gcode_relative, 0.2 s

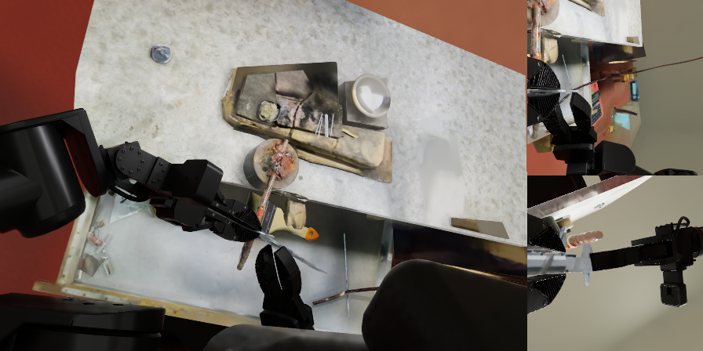R 146 -45 65, 83 45 32, -7 -49 87, 24. L 177 15 98, -19 -92 -34, -98 21 0, 3. Camera 112 236 722, 23 -34 -91, 13 -92 37

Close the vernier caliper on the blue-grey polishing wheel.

T1 G91 G1 X0.0 Y-0.3 Z0.1 A0.0 B0.0 C0.0 S0.0
T2 G91 G1 X-0.5 Y-0.1 Z-0.3 A0.0 B0.0 C0.0 S0.0
